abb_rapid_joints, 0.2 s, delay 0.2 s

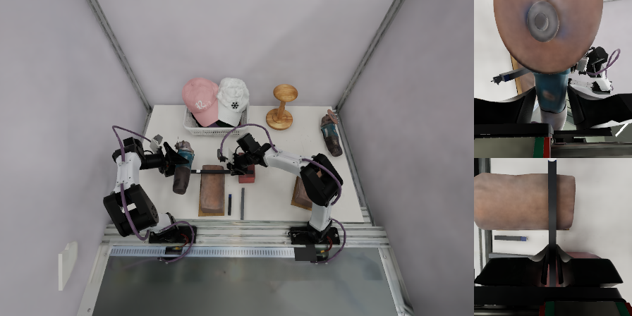R joints 43 107 73 -22 -33 -38, 268 53 83, -3 72 -70, 100 4 0, 14. L joints 24 79 59 -63 61 -2, 246 256 190, 41 -78 -48, 14 -46 88, 64. Camera -178 15 964, 51 2 -86, 1 -100 -1
T_ROB_R: MoveAbsJ [43.4,106.6,73.2,-22.2,-32.6,-38.0], vmax, fine, tool0;
T_ROB_R: g_MoveTo 13.9;
T_ROB_L: MoveAbsJ [24.1,79.5,58.6,-63.2,60.6,-2.0], vmax, fine, tool0;
T_ROB_L: g_MoveTo 64.1;

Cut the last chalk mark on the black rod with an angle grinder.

T_ROB_R: g_MoveTo 0.0;
T_ROB_L: MoveAbsJ [18.6,65.0,41.6,-48.5,72.3,-23.3], vmax, fine, tool0;
T_ROB_L: g_MoveTo 23.2;
